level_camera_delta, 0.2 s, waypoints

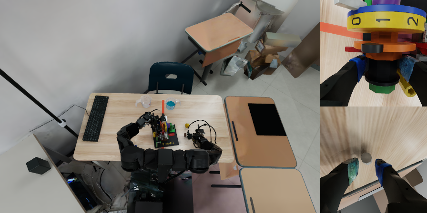R 352 1249 473, 40 79 46, -14 -45 89, 22. L 19 1176 502, 42 90 6, 17 -2 -99, 44. Camera 1268, 2 87 50, 100 -2 0

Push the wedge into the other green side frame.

R500502500500499501501 L500500501500500500456
